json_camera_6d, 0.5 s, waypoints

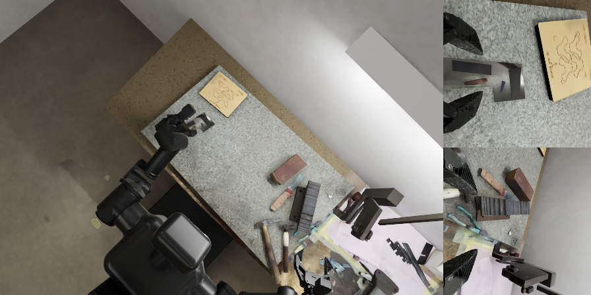R 395 435 1174, 30 -65 70, 93 35 -7, 95. L -156 -117 1426, 34 -8 94, 57 81 -14, 70. Camera 1407, 1 -16 -99
{"right": {"position": [0.395, 0.435, 1.174], "rotation": [0.197, -0.674, -0.712, 0.934, 0.349, -0.073], "gripper": 0.095}, "left": {"position": [-0.156, -0.117, 1.426], "rotation": [0.747, -0.581, -0.322, 0.570, 0.810, -0.139], "gripper": 0.070}}

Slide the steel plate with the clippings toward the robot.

{"right": {"position": [0.395, 0.435, 1.174], "rotation": [0.197, -0.674, -0.712, 0.934, 0.349, -0.073], "gripper": 0.095}, "left": {"position": [-0.154, -0.114, 1.446], "rotation": [0.753, -0.569, -0.330, 0.555, 0.819, -0.144], "gripper": 0.070}}
